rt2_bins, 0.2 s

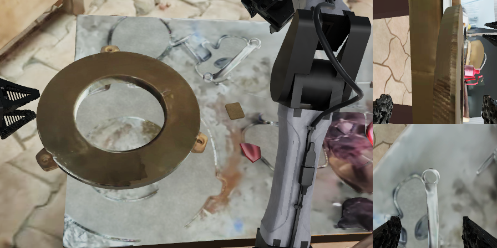R 527 -312 119, 28 -16 -95, -74 -67 -11, 55. L 379 171 9, 37 -90 -23, -3 -26 97, 79. Camera -119 2 719, 53 -16 -83, -9 -99 14

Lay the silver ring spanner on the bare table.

0 128 128 128 128 128 128 104 128 137 137 127 121 126 38
